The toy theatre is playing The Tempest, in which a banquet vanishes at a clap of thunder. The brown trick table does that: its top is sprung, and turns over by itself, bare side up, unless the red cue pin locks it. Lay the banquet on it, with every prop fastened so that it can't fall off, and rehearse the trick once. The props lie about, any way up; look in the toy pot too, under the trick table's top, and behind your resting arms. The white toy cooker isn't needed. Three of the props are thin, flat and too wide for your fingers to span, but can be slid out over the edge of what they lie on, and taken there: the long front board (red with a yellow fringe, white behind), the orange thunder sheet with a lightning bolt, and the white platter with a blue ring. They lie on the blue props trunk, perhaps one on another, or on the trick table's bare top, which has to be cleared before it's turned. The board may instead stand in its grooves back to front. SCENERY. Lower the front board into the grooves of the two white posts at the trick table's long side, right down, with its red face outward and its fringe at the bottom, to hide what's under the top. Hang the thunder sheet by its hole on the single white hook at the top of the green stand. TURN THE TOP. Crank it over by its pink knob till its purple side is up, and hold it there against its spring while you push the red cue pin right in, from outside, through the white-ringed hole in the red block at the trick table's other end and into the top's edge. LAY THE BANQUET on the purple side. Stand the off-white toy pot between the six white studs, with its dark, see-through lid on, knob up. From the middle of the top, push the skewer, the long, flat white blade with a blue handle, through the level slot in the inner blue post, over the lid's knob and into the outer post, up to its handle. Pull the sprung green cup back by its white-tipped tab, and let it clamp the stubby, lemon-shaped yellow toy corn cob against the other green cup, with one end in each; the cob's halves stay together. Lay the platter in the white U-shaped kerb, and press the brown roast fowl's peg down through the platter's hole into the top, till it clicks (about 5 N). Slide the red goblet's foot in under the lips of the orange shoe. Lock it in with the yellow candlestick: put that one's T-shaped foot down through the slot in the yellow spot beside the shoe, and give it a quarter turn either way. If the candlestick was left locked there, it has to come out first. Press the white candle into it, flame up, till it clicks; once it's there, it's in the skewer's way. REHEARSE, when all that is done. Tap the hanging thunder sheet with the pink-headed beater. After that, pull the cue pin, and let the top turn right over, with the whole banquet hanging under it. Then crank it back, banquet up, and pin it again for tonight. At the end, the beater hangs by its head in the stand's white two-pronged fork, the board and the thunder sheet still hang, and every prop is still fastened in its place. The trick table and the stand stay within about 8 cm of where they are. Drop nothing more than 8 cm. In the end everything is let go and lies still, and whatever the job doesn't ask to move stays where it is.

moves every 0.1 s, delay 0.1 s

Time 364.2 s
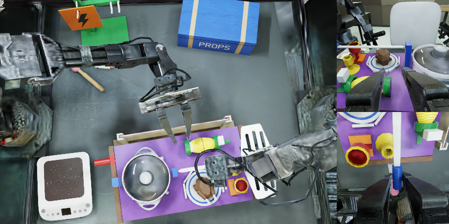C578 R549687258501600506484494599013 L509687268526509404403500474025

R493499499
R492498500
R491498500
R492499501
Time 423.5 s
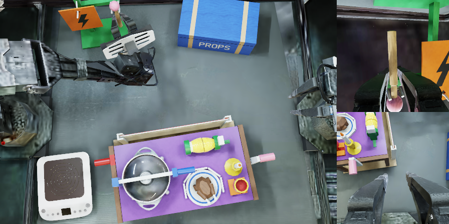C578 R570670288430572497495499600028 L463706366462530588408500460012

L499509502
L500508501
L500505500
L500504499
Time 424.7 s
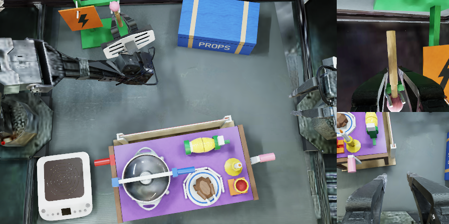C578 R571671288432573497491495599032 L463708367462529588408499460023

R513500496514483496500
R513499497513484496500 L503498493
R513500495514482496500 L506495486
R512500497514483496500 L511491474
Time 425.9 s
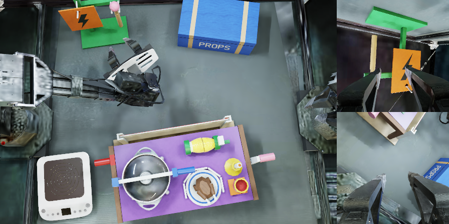C578 R583674284447585496431459560034 L464706341456549575418513444038

R507505495512481497500 L494494457490488483500
R506507496513481496500 L494494457490488483500
R506509497513482496500 L493494457490489482500
R505511497513482495500 L493494457490489483500
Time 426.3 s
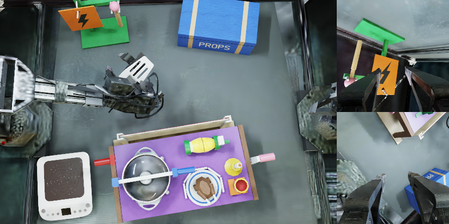C578 R586675282451587496418455536034 L462705327458565563432523431038

R505512496513481495500 L493496456489489483500
R503513497513482495500 L492496457489489483500
R503513496513481495500 L492497457489489483500
R502514496512481495500 L492497457489489484500
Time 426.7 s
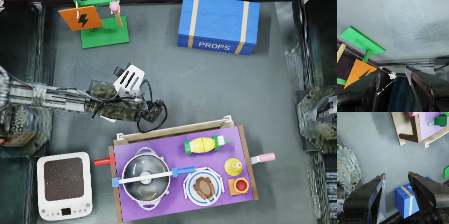C578 R587678281455589498411455509034 L460704313465580549448527419038

R502515495512482495500 L492497456489490484500
R501515495512482495500 L492497456489490483500
R501516494512481495500 L493497457490490483500
R499516494511481496500 L493498457489489484500
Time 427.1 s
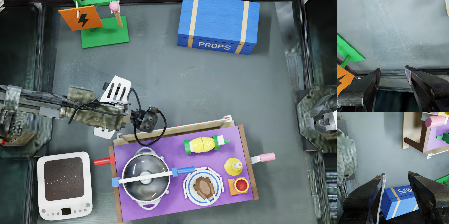C578 R587682278459591501410460482034 L458703298477591535466527410038

R499517495511481495500 L492498457489490484500
R498517494511480495500 L492498457489490484500
R498518495511481495500 L493498456489490484500
R497518495511482495500 L493498456489490484500
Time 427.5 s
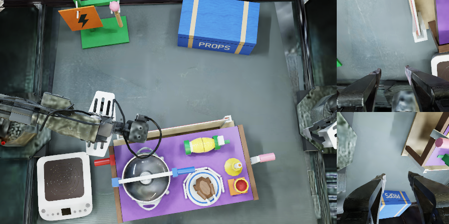C578 R586687276463593503417468454034 L456702284492597523485521403038

R497519495511482495500 L493499457490490484500
R496520495511481495500 L492499457490490484500
R495520495511481495500 L493498457489490484500
R494519495510482495500 L492498457489491484500
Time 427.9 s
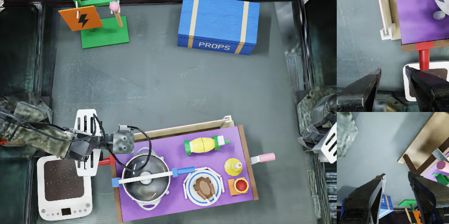C578 R585692273466594506430479432034 L454701270510599512504512401038

R494520495510482494500 L492499458490491484500
R494520495510482495500 L495500472494496490500
R494521495510482495500 L497501487497500496500
R493521495510481495500 L499502498
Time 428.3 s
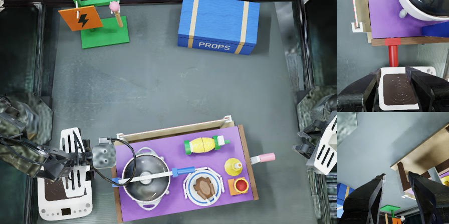C578 R582699269470595509448491415034 L453700258525597504515500401038

R492521496511481495500 L499503499
R491521496511481495500 L500503499
R492522496510481494500 L500502498
R491521496510481495500
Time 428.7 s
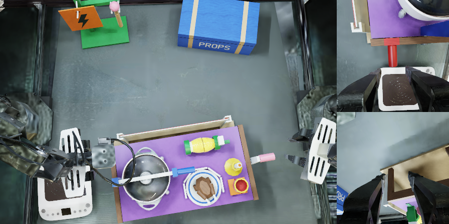C578 R579705266472595513471505405034 L453700257526597504515500401038

R491521497510481495500 L499502499
R492520498510482495500 L499502499
R493517498508485495500
R494514500507488496500
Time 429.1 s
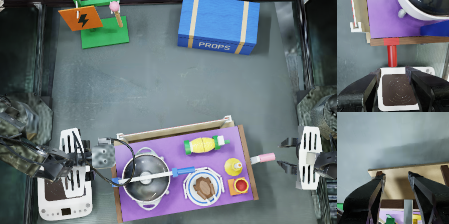C578 R575712263474595517494516401034 L453700257526597503515499401038

R496507501504493498500
R496505500503494499500
R496504499504494499500
R495505499504493499500
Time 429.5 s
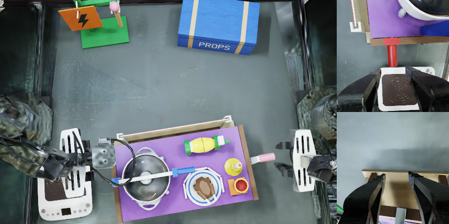C578 R574716262476595520505521402034 L453700257526597503515500401038

R495505499504493499500
R495504498503492499500
R496503499503493499500
R497501500502496499500
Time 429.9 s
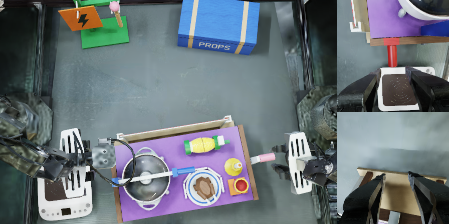C578 R573719261476595521514525404034 L453701257526597504515500401038

hold
R499499502
R499498502
R499498502
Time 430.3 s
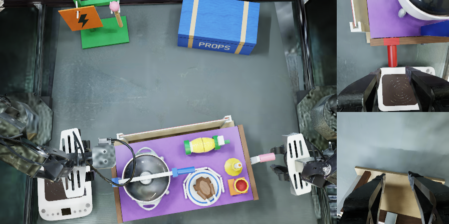C578 R572719260476595522516526405034 L453701257526597504515500401038

R500498502
R500498502
R500499502
hold
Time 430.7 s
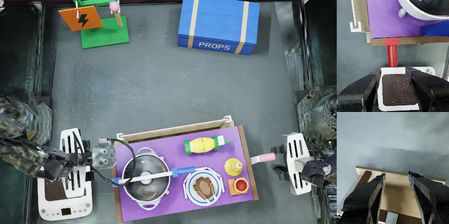C578 R572719261476595522516526405034 L452701257526597504515500401038

hold
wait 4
L503507500
L505513500
L505516501501500501500
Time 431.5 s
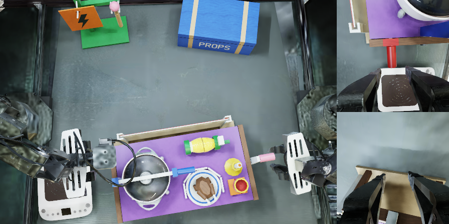C578 R572718261475594522516526405034 L453701257526597503515499401038

L503512502
L502510504
L502511505
L502511504
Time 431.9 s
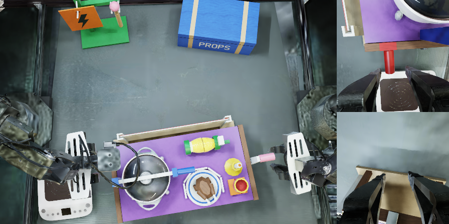C578 R572719261476594522516526405034 L455705256525597503514500401038

L502509504
L501509504
L501510505
L501510505
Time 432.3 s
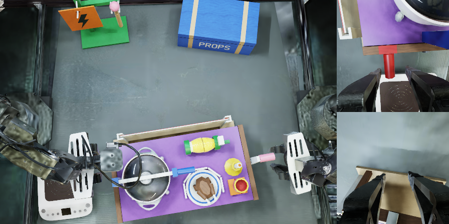C578 R572719261476594522516526405034 L455707256525597503514500401038

L501507505
L500504504
L500503504
L499503504
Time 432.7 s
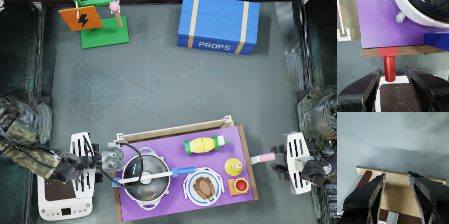C578 R572719261476594522516526405034 L456709256525597503514500401038

L499503504
L499503504
L499502503
hold
hold
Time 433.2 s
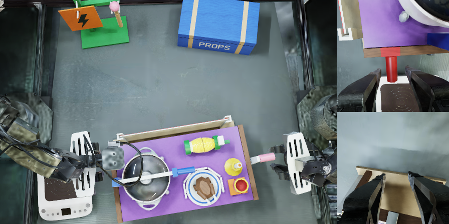C578 R572719261476594522516526405034 L455710257525597504514500401038

hold
hold
L500500500500501500470
L500500500500501500470
L500499500500501500483
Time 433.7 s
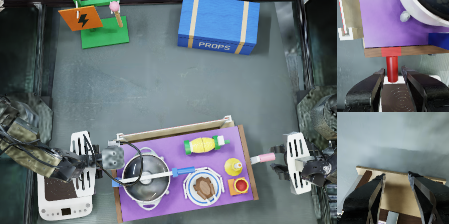C578 R572719261476594522516526405034 L455710257525597504515500401021

L500499500500501500493
L501499500500500500493
L501499500500500500493
hold
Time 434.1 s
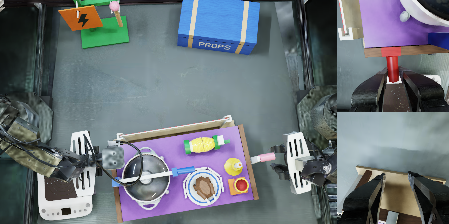C578 R572719261476594522516526405034 L455710257525597504514501401016

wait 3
L496500499
L492500498
L489500498
L491499499
L491500499
L490500498
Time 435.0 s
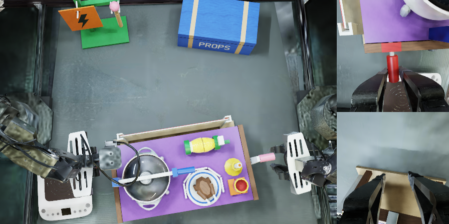C578 R572719261476594522516526405034 L454710257525597504515500401016

L488500498
L488500498
L492500498
L495500499
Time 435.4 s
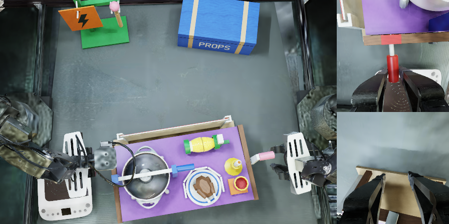C578 R572719261476594522516526405034 L451709257525597504515500401016

L496501499
L497501499
L497501499
L497501499
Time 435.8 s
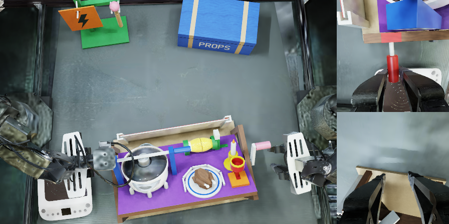C578 R572719261476594522516526405034 L450709257525597504515500401016

L498501500
hold
hold
hold
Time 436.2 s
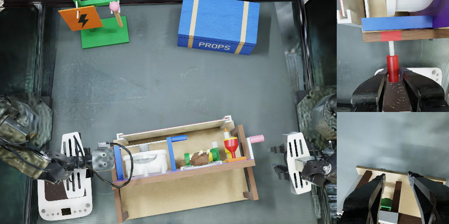C578 R572719261476594522516526405034 L450710257525597504514501401016

hold
hold
hold
hold
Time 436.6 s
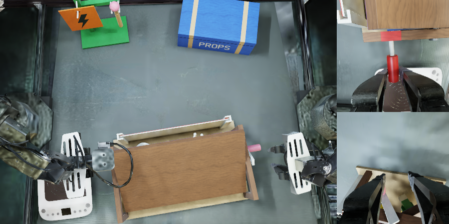C578 R572719261476594522516526405034 L450710257525597504514501401016

hold
hold
hold
hold
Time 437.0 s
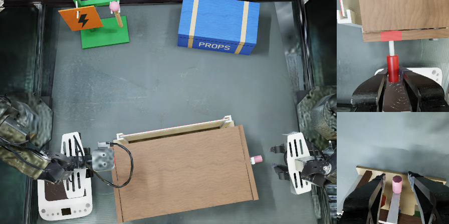C578 R572719261476594522516526405034 L450710257525597504514501401016

hold
hold
hold
hold
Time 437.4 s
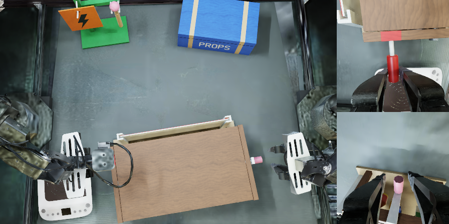C578 R572719261476594522516526405034 L450710257525597504514501401016

R492505498
R487509498
R487508498
R486506496
R486505496500500502500
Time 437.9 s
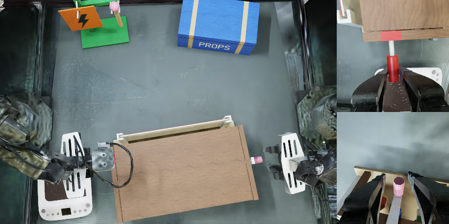C578 R569722261476594523516527405034 L450710257525597504514501401016

R486504496
R488503496
R489501497
R489500497
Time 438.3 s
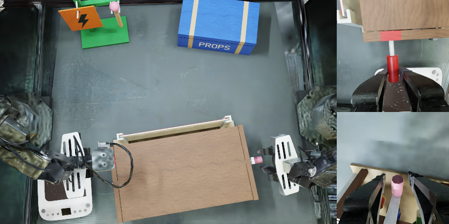C578 R566724260475594523517527405034 L450710257525597504514501401016

R488498497
R489498497
R492498497
R495499497
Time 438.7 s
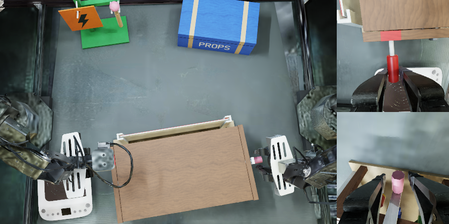C578 R563724260475594523516527405034 L450710257525597504514501401016

R496498498
R497498498
R496498498
R497498498
R498498498
hold
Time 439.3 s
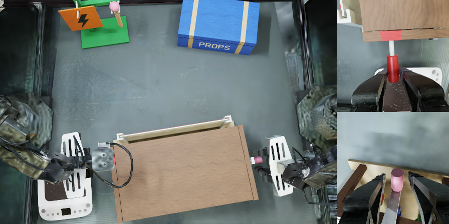C578 R563723260475594523516527405034 L450710257525597504514501401016

hold
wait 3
R500501501500500500474
R500501500500500500474
R500500500500500500486
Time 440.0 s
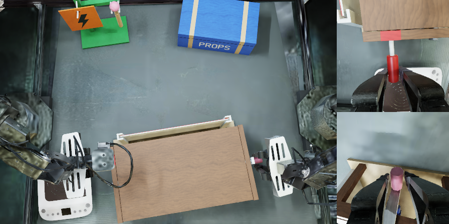C578 R562723260475594522516527405021 L450710257525597504514501401016

R500500500500500500490
R500500500500500500490
R500500500500500500490
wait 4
R499500505
R499500509
R498499514
R498498517
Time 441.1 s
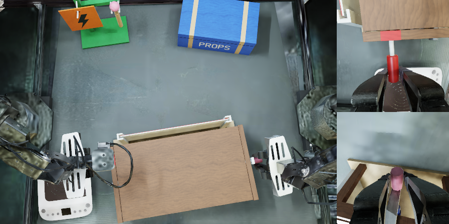C578 R562723260475594522516526405019 L450710257525597504514501401016

R498496519
R497494519
R498493518
R497491517
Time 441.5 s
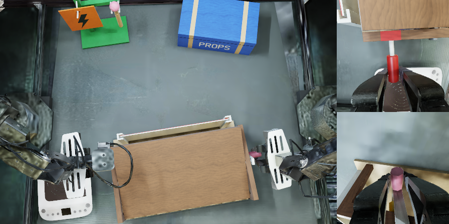C578 R562722264475595521516526405019 L450710257525597504514501401016

R498490516
R498488515
R498487514
R498487513
